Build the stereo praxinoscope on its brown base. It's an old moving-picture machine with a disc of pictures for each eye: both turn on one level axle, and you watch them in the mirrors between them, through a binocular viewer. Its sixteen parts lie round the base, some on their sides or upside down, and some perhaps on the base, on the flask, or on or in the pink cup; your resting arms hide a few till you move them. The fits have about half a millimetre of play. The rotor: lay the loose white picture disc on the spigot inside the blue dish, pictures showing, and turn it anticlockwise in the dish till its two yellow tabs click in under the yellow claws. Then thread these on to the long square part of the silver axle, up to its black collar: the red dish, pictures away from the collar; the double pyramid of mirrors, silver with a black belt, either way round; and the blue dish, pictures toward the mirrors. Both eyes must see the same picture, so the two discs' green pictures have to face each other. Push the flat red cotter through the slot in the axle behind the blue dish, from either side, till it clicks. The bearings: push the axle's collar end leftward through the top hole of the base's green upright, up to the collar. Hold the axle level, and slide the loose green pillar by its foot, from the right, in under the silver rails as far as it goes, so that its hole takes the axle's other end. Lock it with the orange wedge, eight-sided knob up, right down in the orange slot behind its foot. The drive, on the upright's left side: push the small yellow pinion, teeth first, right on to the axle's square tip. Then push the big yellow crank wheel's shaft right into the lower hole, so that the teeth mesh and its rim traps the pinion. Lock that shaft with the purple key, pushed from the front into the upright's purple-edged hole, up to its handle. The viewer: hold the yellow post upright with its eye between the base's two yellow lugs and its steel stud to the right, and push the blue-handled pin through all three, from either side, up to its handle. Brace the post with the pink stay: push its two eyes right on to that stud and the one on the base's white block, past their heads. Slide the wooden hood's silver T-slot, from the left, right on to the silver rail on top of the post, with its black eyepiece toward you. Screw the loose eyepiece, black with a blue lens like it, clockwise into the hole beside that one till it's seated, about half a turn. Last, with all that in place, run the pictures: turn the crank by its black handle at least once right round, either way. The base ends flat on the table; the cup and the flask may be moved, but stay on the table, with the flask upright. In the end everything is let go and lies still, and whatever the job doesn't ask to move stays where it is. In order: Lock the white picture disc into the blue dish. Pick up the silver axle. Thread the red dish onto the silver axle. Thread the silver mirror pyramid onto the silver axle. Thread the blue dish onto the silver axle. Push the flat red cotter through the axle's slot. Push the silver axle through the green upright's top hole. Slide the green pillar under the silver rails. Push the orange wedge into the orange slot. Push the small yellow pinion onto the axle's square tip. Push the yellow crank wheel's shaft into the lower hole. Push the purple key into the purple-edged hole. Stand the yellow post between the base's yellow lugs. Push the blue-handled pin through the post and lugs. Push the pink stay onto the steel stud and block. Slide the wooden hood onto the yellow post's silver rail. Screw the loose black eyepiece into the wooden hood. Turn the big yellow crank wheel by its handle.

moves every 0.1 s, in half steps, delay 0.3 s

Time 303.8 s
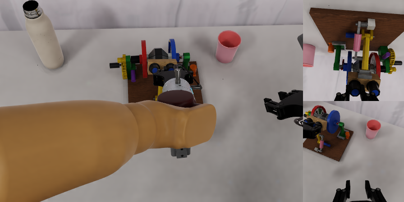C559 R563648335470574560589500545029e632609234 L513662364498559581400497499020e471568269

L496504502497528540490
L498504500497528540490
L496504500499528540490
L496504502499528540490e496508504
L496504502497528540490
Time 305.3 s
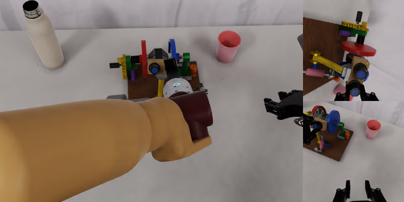C559 R563648335470574560589500545029e632609234 L513663365498559581486420558019e474569269

hold
hold
hold
L498500500500500500514
L498500500500500500514
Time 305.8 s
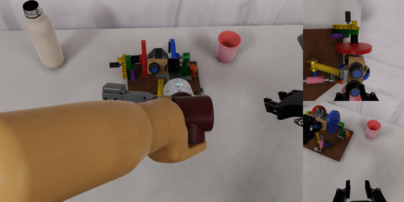C559 R563648335470574560589500545029e632609234 L513663365498559581499419559020e474569269

L498502500500500500511
hold
L500504498
L500504498
hold
L501492490
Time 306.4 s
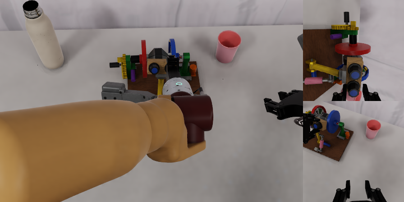C559 R563648335470574560589500545029e632609234 L512663365497559581499419559032e474569269

L501484478
L506478474
L506478474e458496503
L477474478500502498493e423496505
L453478479501504492493
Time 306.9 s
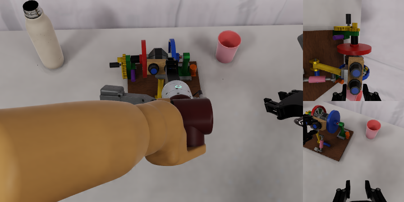C559 R563648335470574560589500545029e632609234 L512661361497559581499419559032e470567268

L449476482502506494500
L444486494502506496500
L435496506502506496500e412514494
L435502508502504496500e408526494
L441516508500504494500
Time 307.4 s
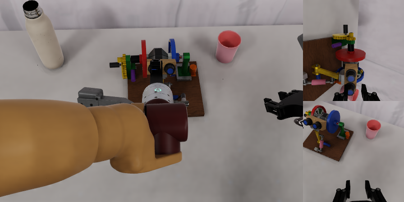C559 R563648335470574560589500545029e632609234 L501655358502557582498418557026e454564267

L447520516502506494500
L441522518502504496500e442534492
L444526524502504498500e440546494
L446532528500504494500
L452530529500504494500
